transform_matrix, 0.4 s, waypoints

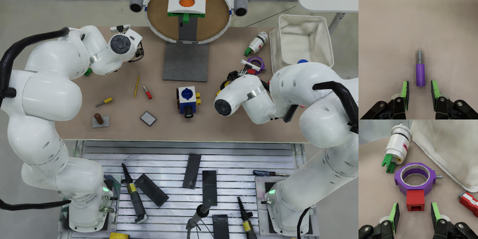R 494 -260 32, 74 -44 -50, -51 -86 0, 52. L 583 281 37, 48 12 -87, 25 -97 1, 38. Camera -245 18 1165, 42 2 -91, 2 -100 -1
right matrix: 0.435 -0.508 0.744 0.494 -0.254 -0.861 -0.439 -0.260 0.864 0.002 -0.504 0.032; gripper: 0.052
left matrix: 0.839 0.248 0.485 0.583 0.219 -0.969 0.117 0.281 0.499 0.008 -0.867 0.037; gripper: 0.038

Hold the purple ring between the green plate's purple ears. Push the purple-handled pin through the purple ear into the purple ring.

right matrix: 0.432 -0.506 0.746 0.512 -0.254 -0.862 -0.438 -0.268 0.865 -0.001 -0.502 0.022; gripper: 0.053
left matrix: 0.836 0.249 0.489 0.596 0.219 -0.969 0.118 0.284 0.503 0.009 -0.864 0.019; gripper: 0.037
